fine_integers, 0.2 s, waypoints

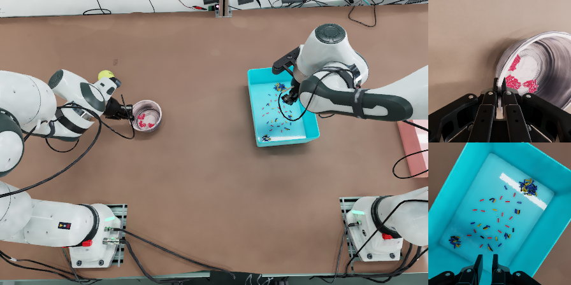R 406 -229 183, 0 0 -100, 56 -83 0, 17. L 415 406 50, 2 -35 -94, 6 -93 35, 6. Camera -20 55 1069, 30 1 -96, -3 -100 -2
40567,-22890,18328,30018,9237,28,1710,41464,40558,4965,27812,818,130,597

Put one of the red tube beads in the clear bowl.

42303,-23092,15544,30524,7503,-119,1708,41362,40453,5651,27813,844,136,23
